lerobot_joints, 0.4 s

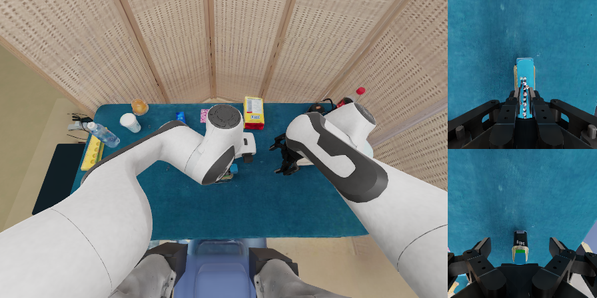R joints 3 -7 -8 -141 27 124 13, 438 -215 207, -7 40 -91, -99 -16 0, 83. L joints -28 -3 -5 -135 -2 132 6, 413 -26 215, -1 -2 -100, -99 -13 1, 11. Camera 218 -21 853, 37 1 -93, 4 -100 1
{"right_j1.pos": 3.2, "right_j2.pos": -7.1, "right_j3.pos": -8.4, "right_j4.pos": -141.1, "right_j5.pos": 27.2, "right_j6.pos": 124.4, "right_j7.pos": 13.4, "right_grip.pos": 97, "left_j1.pos": -27.7, "left_j2.pos": -2.8, "left_j3.pos": -5.1, "left_j4.pos": -134.6, "left_j5.pos": -2.3, "left_j6.pos": 131.9, "left_j7.pos": 6.2, "left_grip.pos": 13}

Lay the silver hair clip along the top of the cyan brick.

{"right_j1.pos": 3.2, "right_j2.pos": -7.2, "right_j3.pos": -8.4, "right_j4.pos": -141.1, "right_j5.pos": 27.2, "right_j6.pos": 124.4, "right_j7.pos": 13.4, "right_grip.pos": 97, "left_j1.pos": -28.0, "left_j2.pos": -2.9, "left_j3.pos": -5.7, "left_j4.pos": -135.4, "left_j5.pos": -0.6, "left_j6.pos": 132.6, "left_j7.pos": 2.6, "left_grip.pos": 0}
